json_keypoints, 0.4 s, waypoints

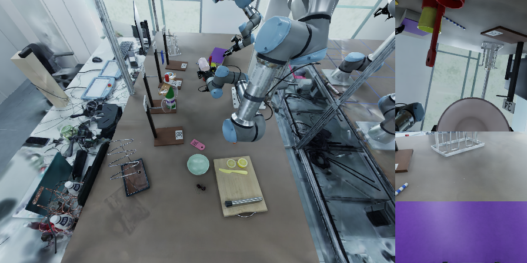R 163 -597 65, 73 -22 -65, -29 -96 1, 54. L 379 -41 257, 28 -96 -2, 95 27 -18, 76. Camera 403 1107 996, 1 -59 -80, -100 -4 2
{"right": {"points": [75.1, -569.8, 142.5, 173.5, -561.3, 64.8, 152.1, -632.3, 65.3]}, "left": {"points": [345.9, 74.2, 259.4, 424.3, -28.0, 248.8, 333.4, -54.3, 265.8]}}

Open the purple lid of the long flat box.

{"right": {"points": [83.4, -570.6, 135.1, 181.7, -562.0, 57.4, 160.1, -633.0, 57.7]}, "left": {"points": [346.0, 74.4, 259.3, 405.5, -33.3, 252.0, 352.1, -48.7, 262.0]}}
